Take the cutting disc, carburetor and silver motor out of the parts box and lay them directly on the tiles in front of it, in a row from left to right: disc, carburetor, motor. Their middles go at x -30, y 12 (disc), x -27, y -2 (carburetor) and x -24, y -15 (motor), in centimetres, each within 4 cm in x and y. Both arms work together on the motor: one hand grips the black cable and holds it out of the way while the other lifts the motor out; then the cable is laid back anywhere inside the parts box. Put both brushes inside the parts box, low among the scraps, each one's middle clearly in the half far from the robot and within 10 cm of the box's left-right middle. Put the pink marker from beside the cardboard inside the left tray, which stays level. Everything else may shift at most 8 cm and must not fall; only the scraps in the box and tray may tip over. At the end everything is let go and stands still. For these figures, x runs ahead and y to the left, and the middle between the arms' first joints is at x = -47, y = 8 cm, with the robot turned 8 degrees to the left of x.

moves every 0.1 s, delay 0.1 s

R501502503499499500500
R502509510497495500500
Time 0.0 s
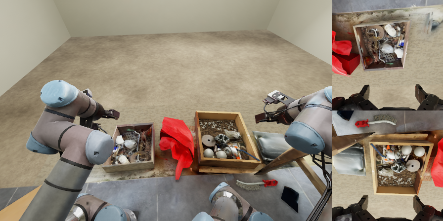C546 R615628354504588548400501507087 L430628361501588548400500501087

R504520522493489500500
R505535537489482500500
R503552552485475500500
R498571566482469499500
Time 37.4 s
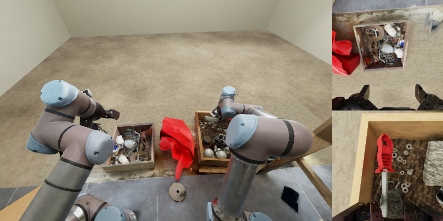C546 R604715428509599512500512401039 L430628361501588548400500501087

R499524499
R499525499
R500525499
R500525499
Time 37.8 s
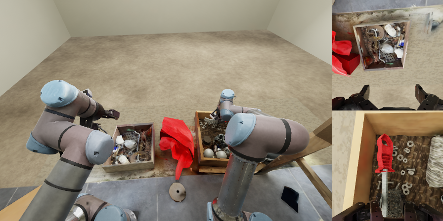C546 R604720428509599512500512401039 L430628361501588548400500501087

R500526499
R500521499
R500521499
R500520499
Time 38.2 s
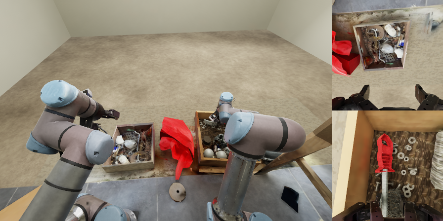C546 R604726428509599512500512401039 L430628361501588548400500501087

R500516498500500500514
R500511498500500500514
R500507498500500500514
R500504499500500500514
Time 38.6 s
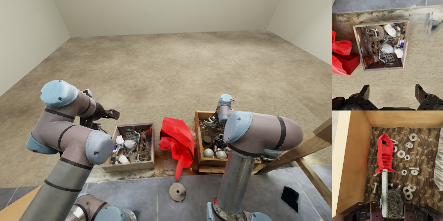C546 R604730428509599512500512401039 L430628361501588548400500501087

R500503499500500500514
R500502499
hold
hold
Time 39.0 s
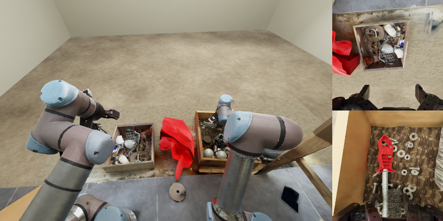C546 R604730428509599512500512401053 L430628361501588548400500501087

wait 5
R500477500
R500455500
R500432500500500500481
R500415501501500500481
R500431501501500500481
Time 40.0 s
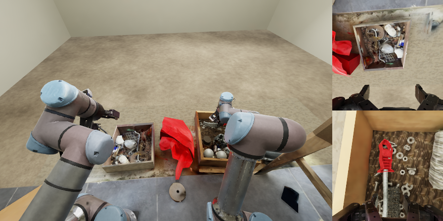C546 R604723427509599511500511401053 L430628361501588548400500501087

R500450500
R500470500501500500489
R500483501
R500490501
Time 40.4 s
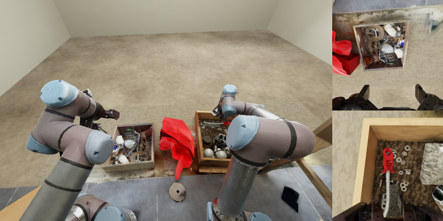C546 R604710427509599511500511401033 L430628361501588548400500501087

R500494501
R500496501
R500498501
hold
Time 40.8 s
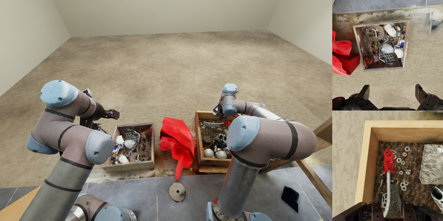C546 R604708427509599512500512401033 L430628361501588548400500501087

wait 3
R501502497499502500500
R505503490498506499500
R511504478495513498500
R518505463493521497500
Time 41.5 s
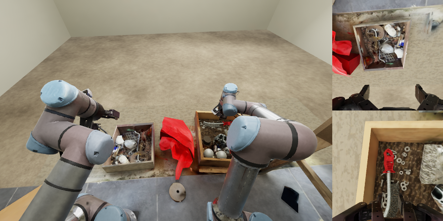C546 R604708427509599512498512401033 L430628361501588548400500501087

R524506448491529495500
R529506434489535492500
R533505423488541490500
R536504414487544487500
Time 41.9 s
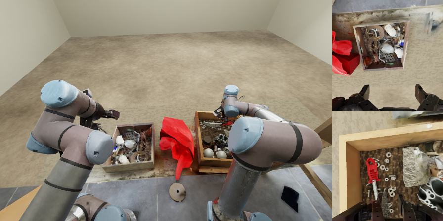C546 R609709416514599502477506403033 L430628361501588548400500501087

R537502408487546484500
R536500405488546482500
R534497406489545480500
R531495409490542480500
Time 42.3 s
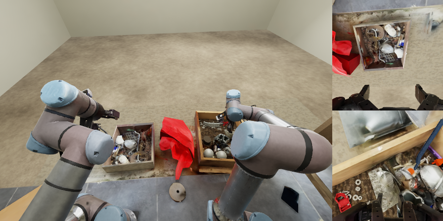C546 R617709395523596485443500418033 L430628361501588548400500501087

R528494416491538480500
R523493426493532481500
R519494439494526484500
R513495455496518487500
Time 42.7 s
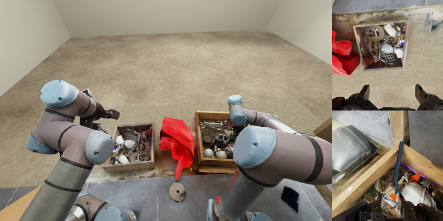C546 R624708375531590468420506440033 L430628361501588548400500501087

R508497471497512492500
R505498482498507495500
R502499490499504497500
R501500494
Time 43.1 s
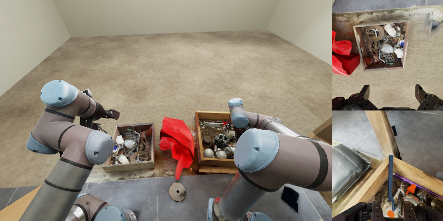C546 R626707366534586462414511450033 L430628361501588548400500501087

R501500497
R500500498
hold
hold
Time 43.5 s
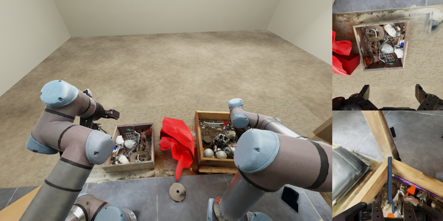C546 R626707366534586461414512451033 L430628361501588548400500501087

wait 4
R502506498
R504511496500499501500
R506516494
R508519493
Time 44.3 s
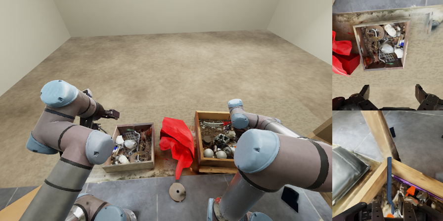C546 R626708365534586461414512451033 L430628361501588548400500501087

R508522492500499500500
R509523492
R509523491
R509523491
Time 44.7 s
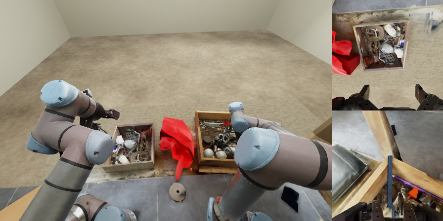C546 R628712363534586462414512450033 L430628361501588548400500501087

R509523491
R509522491
R509521491
R509520492
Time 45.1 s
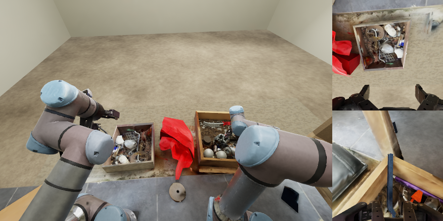C546 R630717361535586462414512450033 L430628361501588548400500501087

R507516493
R506513495
R504508497
R502505498
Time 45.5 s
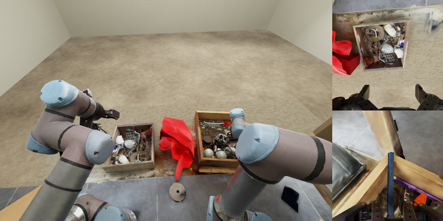C546 R632721359535586462414512450033 L430628361501588548400500501087

R501502499499500501466
R500500500499500501466
R500499500500500500466
R500498500
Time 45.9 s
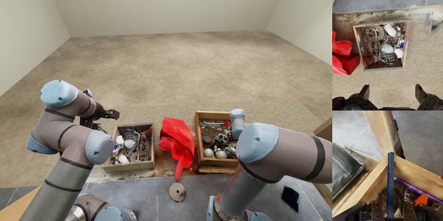C546 R632722359534586461414512450025 L430628361501588548400500501087

R501498501500500500474
R501497501500500500486
R501495501500500500486
R501494501500500500486
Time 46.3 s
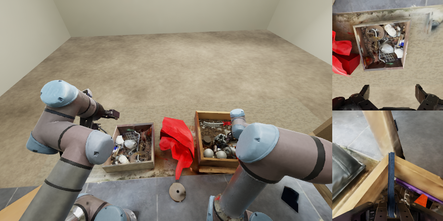C546 R632721359534586461414512450014 L430628361501588548400500501087

R500476501
R499458500
R492444508
R485434516
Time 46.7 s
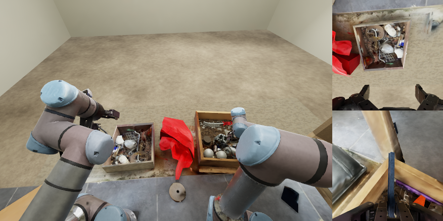C546 R632717359534586461414511450014 L430628361501588548400500501087

R478430523
R474428528
R479445523
R485462516
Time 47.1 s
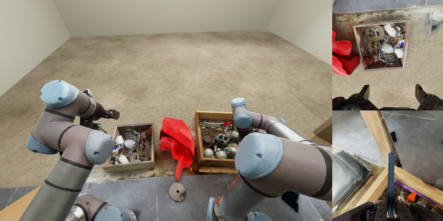C546 R628701363534586461414512449014 L430628361501588548400500501087

R491478509
R496488505
R498494503
R499497502
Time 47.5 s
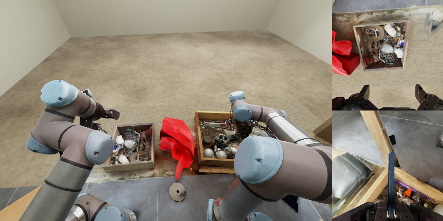C546 R625693366534586461414512450014 L430628361501588548400500501087

hold
hold
R501502499
R501502499
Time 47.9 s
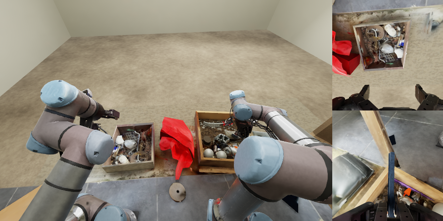C546 R624693367534586462414512450014 L430628361501588548400500501087

R501502499
R501502499
hold
hold
hold
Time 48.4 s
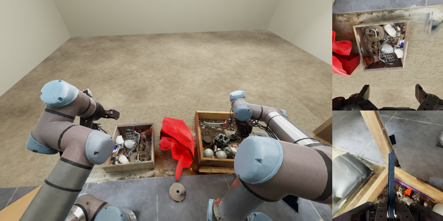C546 R625693367534586462414512450014 L430628361501588548400500501087

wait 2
R499501502500499501490
R497504508500496504490
R494509516501492508490
R490515528501487512490
R487521539502481517490
R483526549504475520490
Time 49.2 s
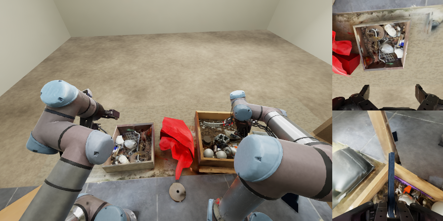C546 R624695370532588464417507445014 L430628361501588548400500501087

R480529558505470523490
R478531565507466524490
R477531570508463525490
R476530572510461524490
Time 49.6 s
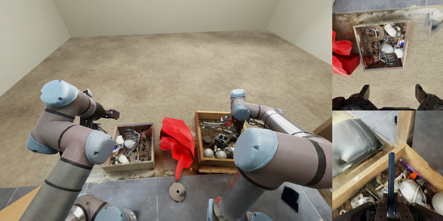C546 R619702383522594474432496427014 L430628361501588548400500501087

R476528572511460523490
R477525570512461520490
R478522565512463518490
R481518557511467514490
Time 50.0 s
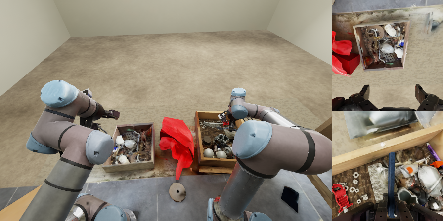C546 R614709399510599488460493409014 L430628361501588548400500501087

R484514547510472511490
R488510535508479508490
R492506523505486505490
R495504514503492503490
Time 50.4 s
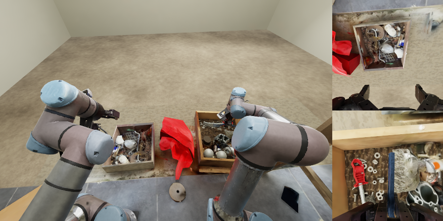C546 R610712411502600497484498401014 L430628361501588548400500501087

R497502508502496502490
R499501504
R499501503
hold
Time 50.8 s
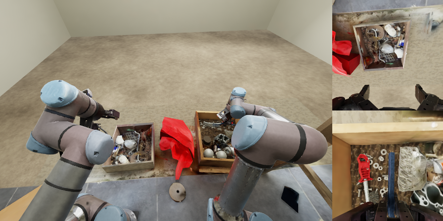C546 R610713414500600500489500401014 L430628361501588548400500501087

hold
hold
hold
hold
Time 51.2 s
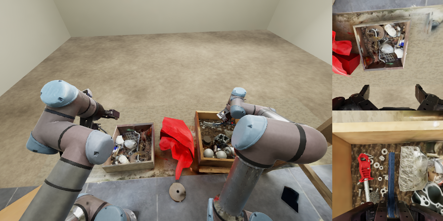C546 R610713414500600500489500401014 L430628361501588548400500501087

hold
R500506499
R500512499
R500517499
R500522499
R500524499
R500524499
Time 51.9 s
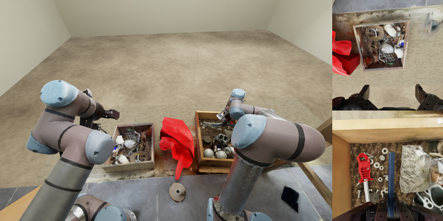C546 R610716414500600500489500401014 L430628361501588548400500501087

R500525499
R500525499
R499525499
R499526499
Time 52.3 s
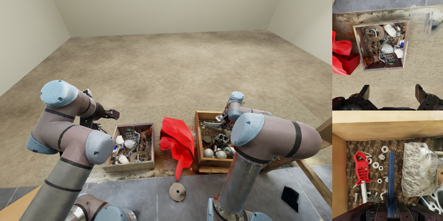C546 R610722414500600500489500401013 L430628361501588548400500501087

R499521498
R499521498
R499520498
R499516498499500500514
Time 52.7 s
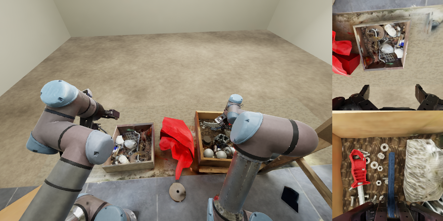C546 R610727414500600500489500401013 L430628361501588548400500501087

R499511499499500500514
R500507499500500500514
R500504499500500500514
R500502499500500500513
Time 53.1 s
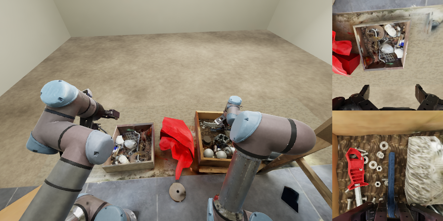C546 R610730414500600500489500401021 L430628361501588548400500501087

R500502498
R500501498
hold
hold
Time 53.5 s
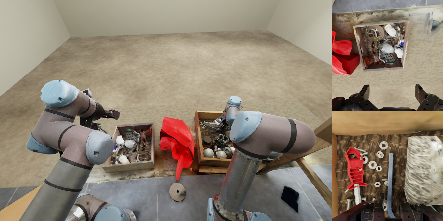C546 R610731414500600500489500401027 L430628361501588548400500501087

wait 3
R501476500
R503452500
R513431497500501499515
R522417495500502499515
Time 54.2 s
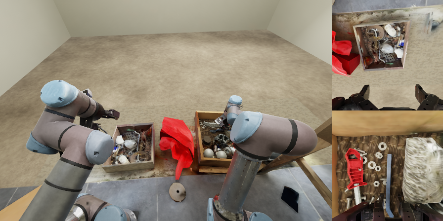C546 R610727414499600499489499401027 L430628361501588548400500501087

R521433494500502499528
R527431492500502500528
R531429490501503500521
R536422489501503500526
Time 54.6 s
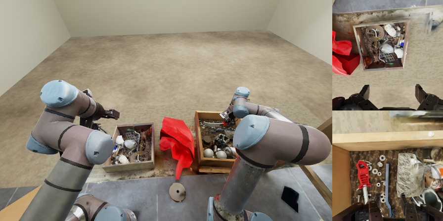C546 R615710412500600499487499401046 L430628361501588548400500501087

R529437491501503500520
R531433490501503500513
R533430489500503500526
R537423488500503500520
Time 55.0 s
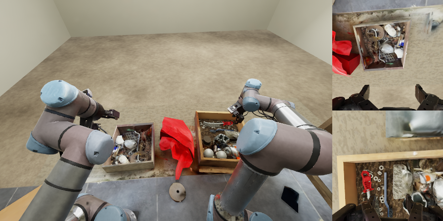C546 R623694409500600500485499401065 L430628361501588548400500501087

R530437491500503500513
R521455493500502500513
R512473496501501500507
R506485498
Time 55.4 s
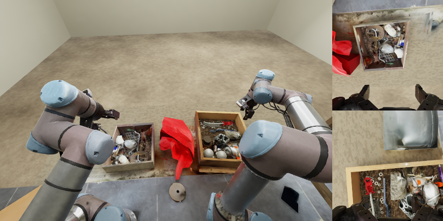C546 R630679407500600499482499402082 L430628361501588548400500501087

R503492500
R501495500
R501497501
hold
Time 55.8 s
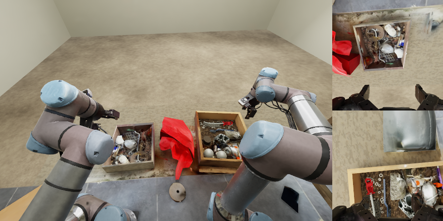C546 R631677407500600500482500402082 L430628361501588548400500501087

hold
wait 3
L493509500497499502500
L472534498490497508500
L440570491477495516500
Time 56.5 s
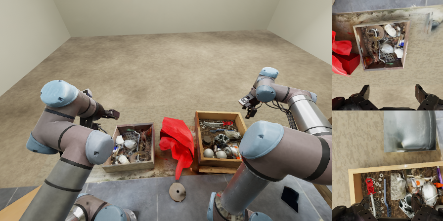C546 R631676407500600500482500402082 L430629362500588547400500501087

L405610473462494523500
L415596474466495520500
L393617446453495521500
L419587452464496515500
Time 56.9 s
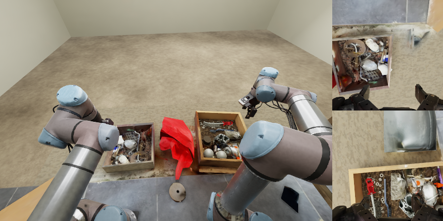C546 R631676407500600500482500402082 L412649359484595526401483499087

L401604418451496513500
L426578431461497509500
L413591394448498505500
L436567414460498502500
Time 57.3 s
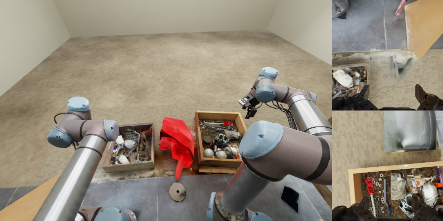C546 R631676407500600500482500402082 L388674342470595487405470505087

L431574379449499496500
L451554404461499495500
L453556377453499489500
L468540405464499491500
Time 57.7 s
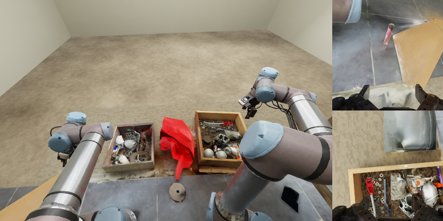C546 R631676407500600500482500402082 L374689320471585456404474513087

L473539389460498486500
L481532389461498483500
L487525403467498484500
L493517429476498487500
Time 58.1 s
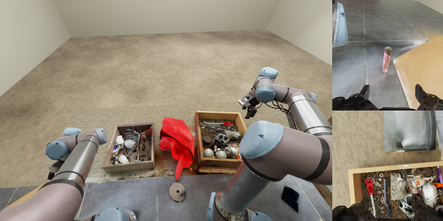C546 R631676407500600500482500402082 L366699294479568430402488518087

L497510456485499491500
L499505476492499495500
L500502488496500497500
L500501494
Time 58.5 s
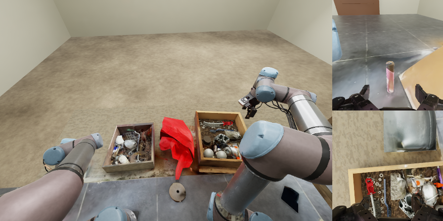C546 R631676407500600500482500402082 L364702281485558420402499518087

L500501497
hold
hold
hold
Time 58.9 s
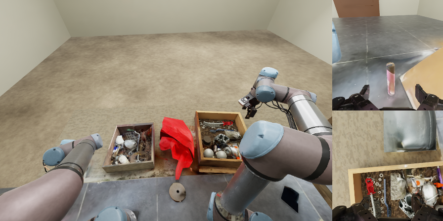C546 R631676407500600500482500402082 L364702280486557419402501518087

hold
hold
L499503496500500501486
L498507492501500501486
L497511487501500501486
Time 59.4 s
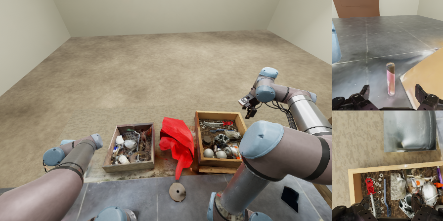C546 R631676407500600500482500402081 L364702280485557419402501518087

L496513484
L497511487
L496511486500500500486
L496512485500500500486
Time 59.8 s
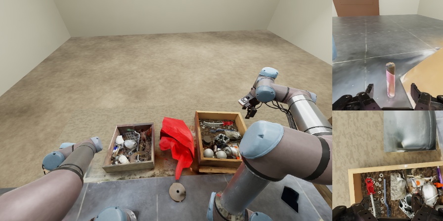C546 R631676407500600500482500402081 L363705276485557419402500518073

L496513484500500500486
L496515482
L497512486
L497512485
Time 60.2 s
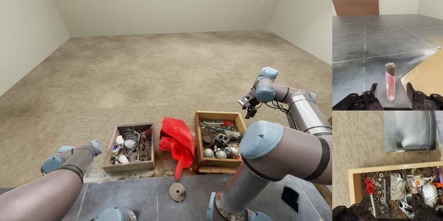C546 R631676407500600500482500402081 L362709272485557420402500518059

L497512485
L497513483
L497513481
L497513481
